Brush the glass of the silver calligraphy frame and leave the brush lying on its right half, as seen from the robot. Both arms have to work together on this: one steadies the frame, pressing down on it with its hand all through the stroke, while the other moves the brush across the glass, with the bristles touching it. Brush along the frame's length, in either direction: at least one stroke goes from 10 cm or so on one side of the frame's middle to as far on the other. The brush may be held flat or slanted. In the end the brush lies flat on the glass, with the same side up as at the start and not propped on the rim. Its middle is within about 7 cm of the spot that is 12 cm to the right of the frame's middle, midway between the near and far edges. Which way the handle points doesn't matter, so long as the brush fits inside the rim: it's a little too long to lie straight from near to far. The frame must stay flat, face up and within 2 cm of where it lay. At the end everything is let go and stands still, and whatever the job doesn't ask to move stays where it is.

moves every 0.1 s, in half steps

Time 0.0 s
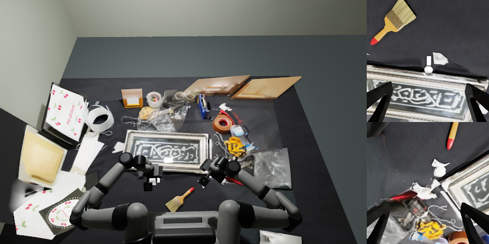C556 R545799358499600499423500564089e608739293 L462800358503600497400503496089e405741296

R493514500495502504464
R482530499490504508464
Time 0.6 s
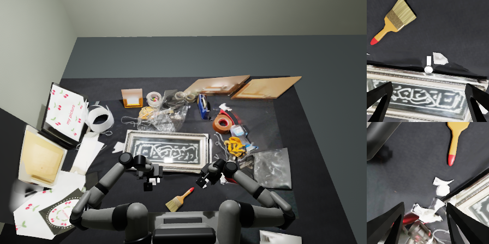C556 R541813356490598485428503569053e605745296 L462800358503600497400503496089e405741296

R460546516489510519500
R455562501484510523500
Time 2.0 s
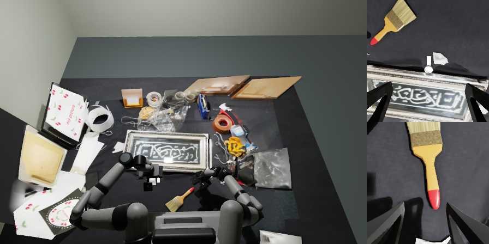C556 R523851358448578465447503585053e582771303 L462800358503600497400503496089e405741296

R478504506500500507500
R481506505500500507500
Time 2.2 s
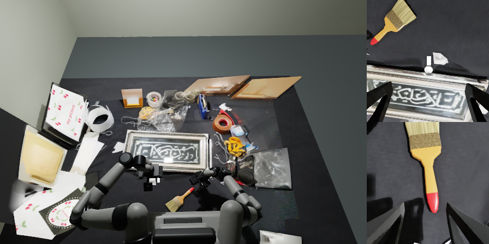C556 R522852358447577465446502584053e581771304 L462800358503600497400503496089e405741296

R483508506498502508500
R485508505498502508500
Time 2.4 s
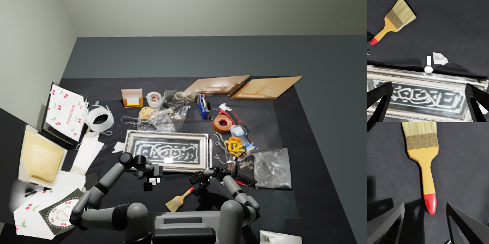C556 R521853359445576465448502585053e579772305 L462800358503600497400503496089e405741296

R484508504500502507500
R483508501500502507500
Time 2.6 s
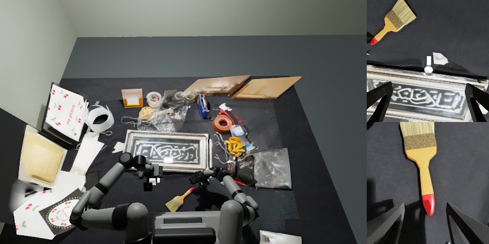C556 R521853360444575465448501585053e578772305 L462800358503600497400503496089e405741296

R486506501
R490504501
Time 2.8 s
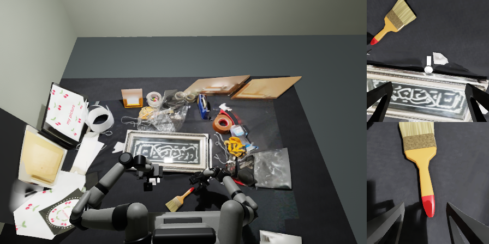C556 R520854359443574464448501586053e577773305 L462800358503600497400503496089e405741296

R489498503
R491496504
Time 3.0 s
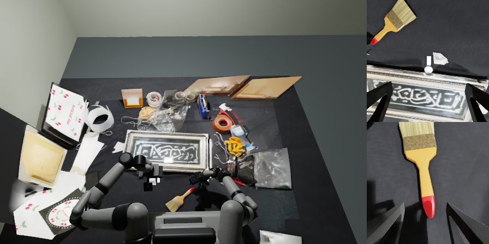C556 R520854359443574464448501586053e577773305 L462800358503600497400503496089e405741296

R491496504
R491498504
R494498503
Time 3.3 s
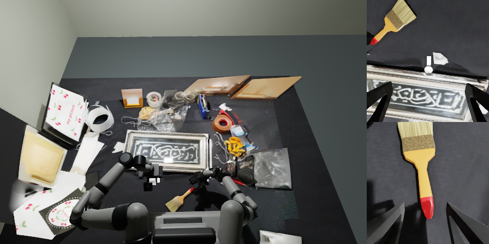C556 R519854360442574465448500586053e577773305 L462800358503600497400503496089e405741296

R497498501
hold
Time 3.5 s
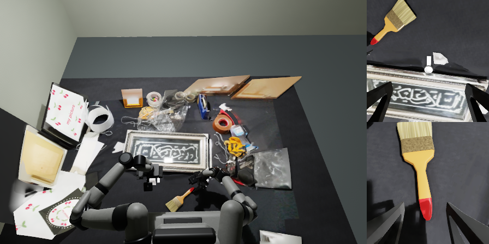C556 R519854360442574465448500586053e577773305 L462800358503600497400503496089e405741296

hold
R497512498
R495524497
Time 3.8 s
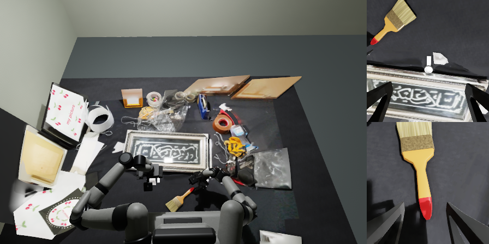C556 R519855360442574465448500586053e576774306 L462800358503600497400503496089e405741296

R491534495
R487530495
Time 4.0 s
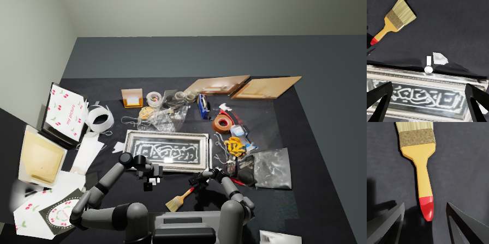C556 R519859359442574465448500586053e574775306 L462800358503600497400503496089e405741296

R486524496
R490518497
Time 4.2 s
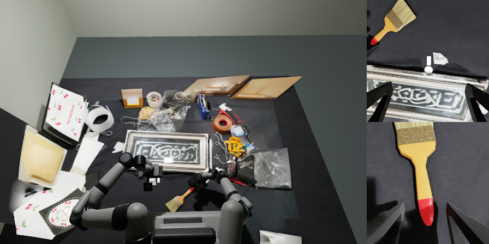C556 R518861359442574465448500586053e572775307 L462800358503600497400503496089e405741296

R494510499
R495510497498502499500
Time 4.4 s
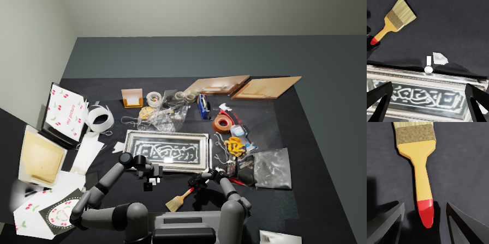C556 R517862359442574465448500586053e571776307 L462800358503600497400503496089e405741296

R495512497
R495514497
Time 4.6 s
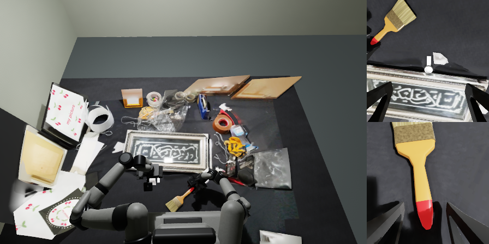C556 R517863359442574465449500586053e570776308 L462800358503600497400503496089e405741296

R495514497
R495512497
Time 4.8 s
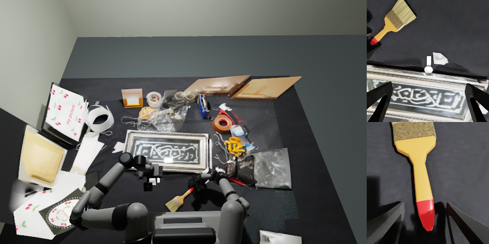C556 R517864359442574465449501586053e569776308 L462800358503600497400503496089e405741296

R494506499
R496502500
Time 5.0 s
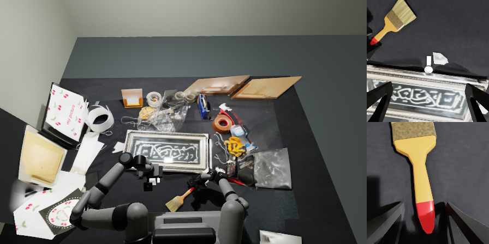C556 R517865358442574465449501586053e568776308 L462800358503600497400503496089e405741296

hold
hold
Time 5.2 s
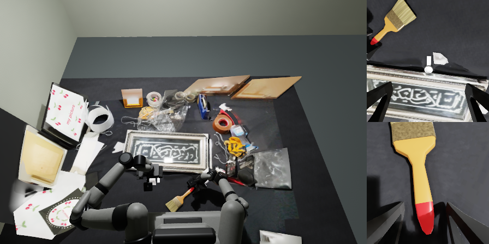C556 R517865358442574465449501586053e568776308 L462800358503600497400503496089e405741296

hold
R498502499499500502460 L494506506501494498460
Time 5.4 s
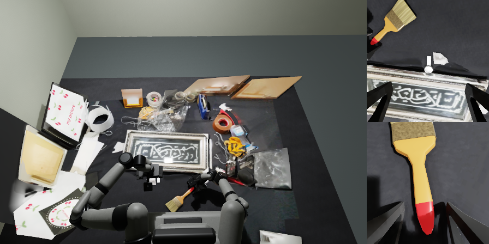C556 R517865358442574465449501586046e568776308 L462800358503600498400503496083e405741296

R498502499501500503460 L489510510502490497460
R498500499500500500460 L476522521501478494460e492484490
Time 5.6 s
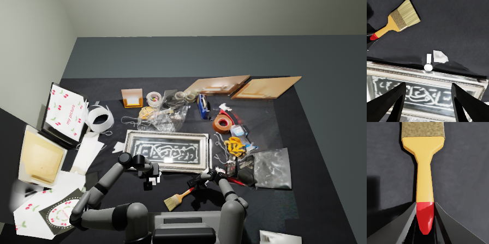C556 R516865359441573466449500586020e567776309 L462801360506600499401506491047e405741295

R499500497500500500479 L464534525501468491460e489484487
R502502497498500499481 L449540535504462493461
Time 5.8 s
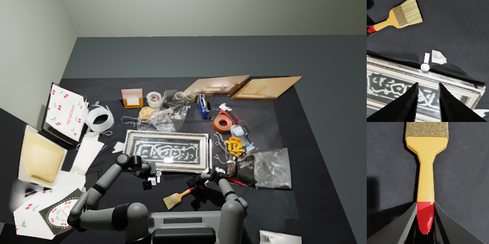C556 R516865359441573466450500586020e567776309 L458804363509600501402509480014e404740294

R498502496500498500481 L451536540508462491476
R499500497500500500481 L454546531504462489500
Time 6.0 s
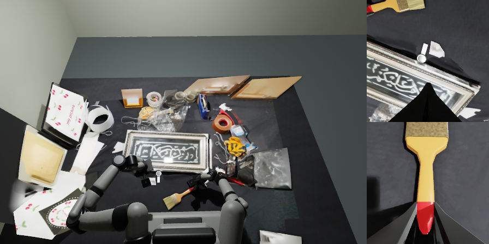C556 R516865359441573466450500586020e567777309 L454807367512599505406514468000e403741292

L452548530503460490500
R499486502 L450544533505460491500
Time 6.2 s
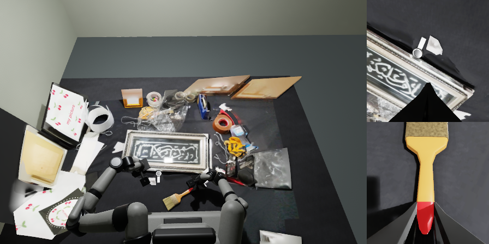C556 R515865358441573465449500586020e568777308 L449811370515598509412517456000e402742290

R501470510500504500490 L452544534508460491500
R501448517501508498490 L454544531507462492500
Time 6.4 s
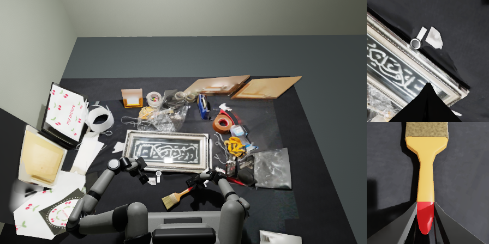C556 R514861359440573467451500587020e571776307 L445815374517598514420522445000e402744289

R504434521502512497490 L459542527506466494500
R507448516502508497490 L470528519505476496500
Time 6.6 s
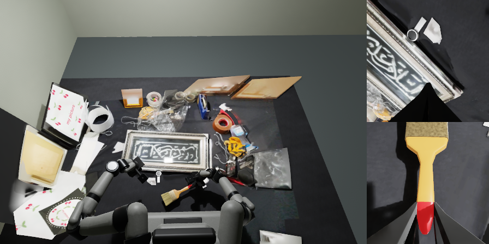C556 R514855361440574469454500589020e575775305 L441818376516597517426524437000e402746288

R492464521502516497490 L467530525508474495500
R471466529500526496490 L462536533510466494500
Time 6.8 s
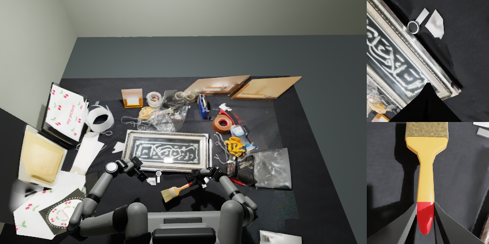C556 R514852364440576474461501592020e578774304 L437820379516596522433527431000e403748287

R447466534502532497490 L451546536510460494500
R442478535502534497490 L457546533510462494500
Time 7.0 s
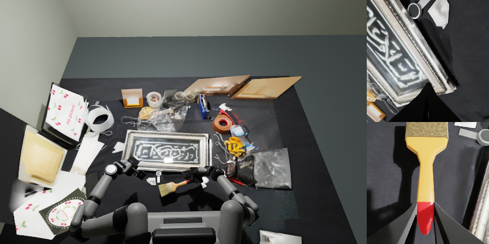C556 R510849368439577482472501596020e578774303 L433825383514595528443531424000e404751286

R436484534502536497490 L456542535512462495500
R431482534502536497490 L455542536512462495500
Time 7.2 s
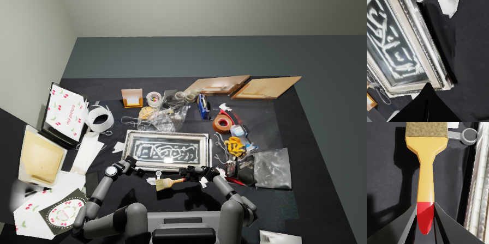C556 R504848371439579490485501599020e576775303 L428828387511593534454535418000e405755286

R428478536502536497490 L455542536512462495500
R428476539502536497490 L457542537514462496500
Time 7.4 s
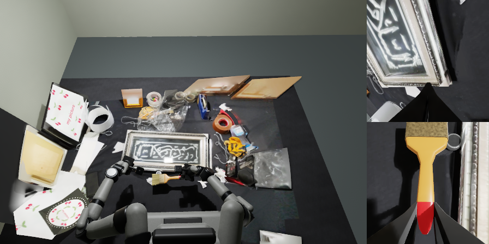C556 R499847374440580496495501600020e574777303 L424831389508592538463538415000e407758286

R428478539502536497490 L459542538513462498500
R426476538502536497490 L458544536513460498500
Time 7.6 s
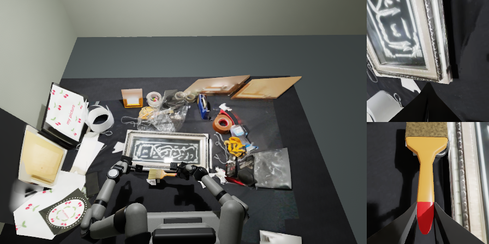C556 R492846379442581506512501599020e567779304 L419836394502590544477543413000e410763287

R430476535502532497490 L462550533512464500500
R435476531501530498490 L465556532512468500500
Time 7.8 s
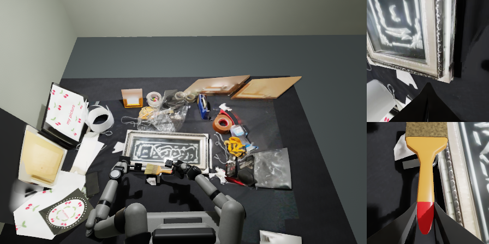C556 R486843382444582513523500597020e561780305 L414842397496588547488546412000e414768289

R451482524500522500490 L474548524509476501500
R450494526499524497490 L482544527509478501500
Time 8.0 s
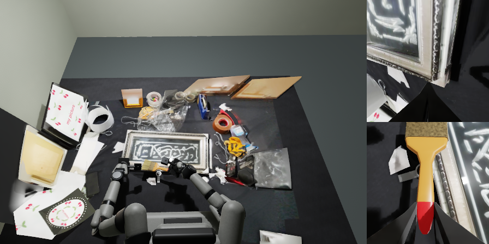C556 R481842385446582517531500595020e555781307 L412848398491587549495548413000e419771291

R445502535499530495490 L479548532511478502500
R445494530498524499490 L484544523506482501500
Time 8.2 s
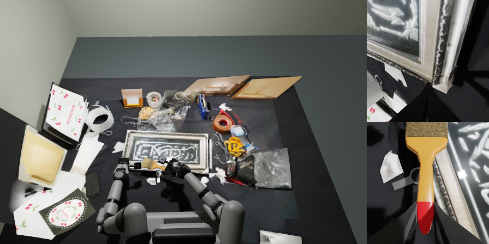C556 R476844387450584521540501592020e548781308 L409853400487586550501550414000e423773294

R444492536501518503490 L493532512503490499500
R456504539501518498490 L496514511504494500500
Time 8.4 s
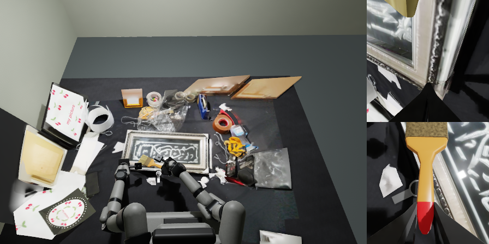C556 R472843389450584523544501590020e543781309 L409856400486586550504551414000e425774296

R459510534499516497490 L493510508504494500500
R454496526502512501490 L498512503
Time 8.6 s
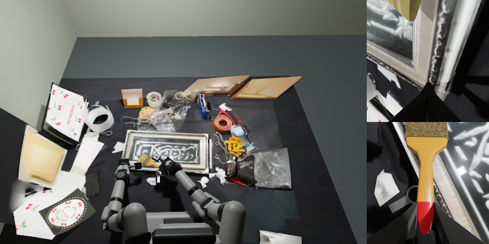C556 R468847392454585525550501587020e536779311 L408857401485585551505552415000e427774298

R466492531503510502490 L499514497
R474496524502508501490 L498508496
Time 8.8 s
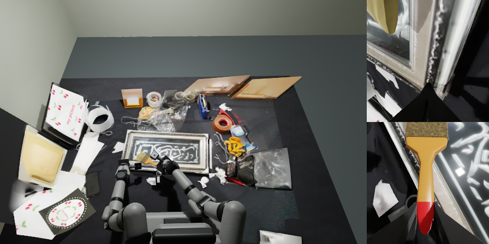C556 R465847394455585527553501585020e531777313 L408858401485585551506552415000e427775298

R482500519500508500490 L501510491
R483496518 L501510491
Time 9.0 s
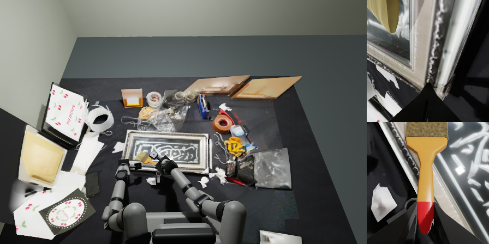C556 R464848395456585527555502584020e529775314 L408858401485584551506553415000e428775298

R486492515 L501510491
R493490512 L503514488
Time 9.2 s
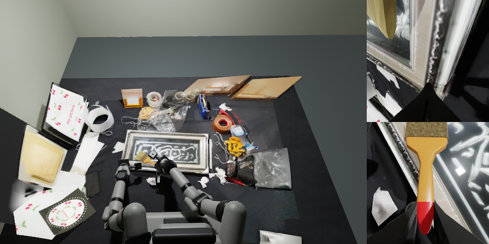C556 R463848396455585527555502584020e527774315 L408858401485584552506553415000e428775298

R499492509 L504516486
R500494507 L504520481
